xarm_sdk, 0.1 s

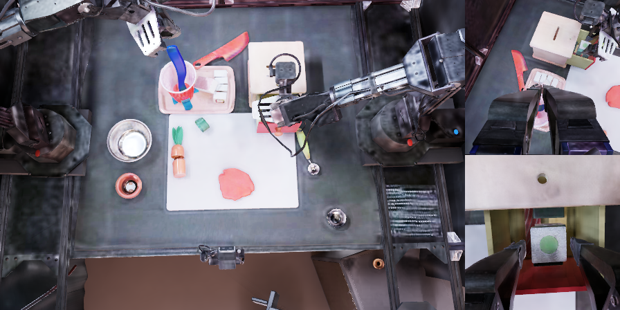R 52 -150 86, 40 -4 -92, -1 -100 3, 46. L 135 93 347, 21 -59 -78, -94 -33 0, 0. Camera -307 -7 1070, 24 -1 -97, -3 -100 1
right.set_servo_cartesian([52.0, -150.3, 86.3, 177.9, -23.4, 0.0])
right.set_gripper_position(621)
left.set_servo_cartesian([134.6, 92.7, 347.0, -179.8, -38.5, -70.9])
left.set_gripper_position(0)

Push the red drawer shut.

right.set_servo_cartesian([47.6, -144.1, 94.2, 179.7, -23.6, -0.5])
right.set_gripper_position(682)
left.set_servo_cartesian([134.6, 92.7, 346.9, -179.7, -38.4, -70.9])
